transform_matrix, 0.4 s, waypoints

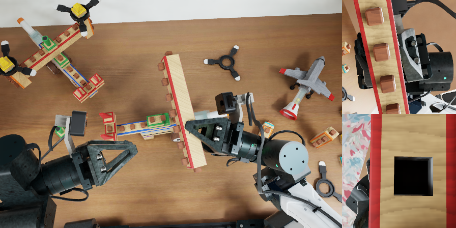R 206 -12 362, 26 93 27, 22 22 -95, 31. L 159 104 392, 33 -94 -9, -36 -22 91, 56. Camera 30 27 893, 36 -1 -93, -5 -100 -1
right matrix: 0.940 0.225 0.256 0.206 -0.305 0.219 0.927 -0.012 0.153 -0.950 0.274 0.362; gripper: 0.031
left matrix: 0.870 -0.365 0.331 0.159 0.266 -0.217 -0.939 0.104 0.414 0.905 -0.092 0.392; gripper: 0.056

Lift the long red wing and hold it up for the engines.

right matrix: 0.940 0.224 0.256 0.206 -0.305 0.219 0.927 -0.012 0.151 -0.950 0.274 0.361; gripper: 0.000
left matrix: 0.895 -0.229 0.383 0.198 0.346 -0.183 -0.920 0.039 0.281 0.956 -0.085 0.366; gripper: 0.057
